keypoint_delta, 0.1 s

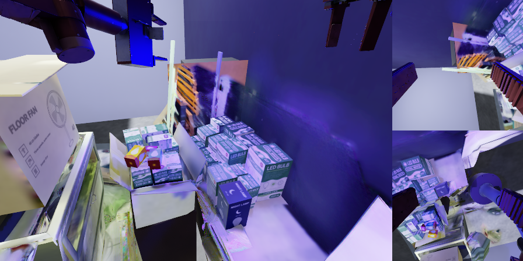R 300 35 407, 8 100 -5, -3 -5 -100, 92. L -103 52 615, 41 28 87, -2 96 -29, 92. Base. Camera 781, 0 51 86, 100 0 0

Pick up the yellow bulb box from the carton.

R500500500 L500500500 B510498500
